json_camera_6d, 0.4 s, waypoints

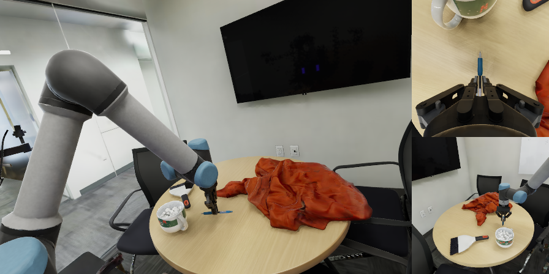R 35 298 835, 23 94 25, 21 -30 93, 10. Camera 561, -23 -94 -25
{"arm": {"position": [0.035, 0.298, 0.835], "rotation": [-0.952, 0.160, 0.262, 0.206, -0.299, 0.932], "gripper": 0.010}}

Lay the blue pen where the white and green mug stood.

{"arm": {"position": [0.013, 0.319, 0.895], "rotation": [-0.953, 0.155, 0.260, 0.207, -0.294, 0.933], "gripper": 0.000}}
